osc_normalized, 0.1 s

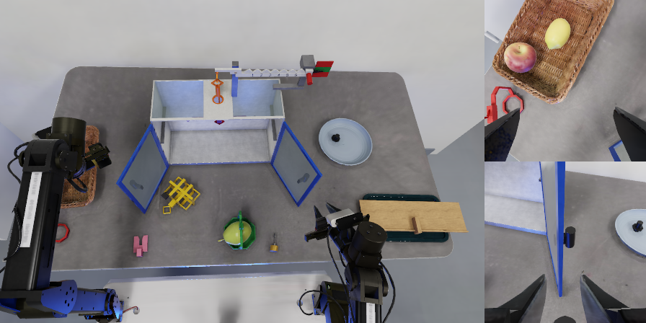R 233 -282 201, 83 22 -51, 26 -97 0, 30. L 329 358 265, 30 35 -89, 56 -82 -13, 83. Camera 7 -18 1002, 42 -6 -91, -3 -100 5

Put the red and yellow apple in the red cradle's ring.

[0.000, 0.000, 0.000, 0.000, 0.000, 0.000, 0.28, 0.018, 0.104, -0.135, 0.056, 0.044, 0.122, -0.97]
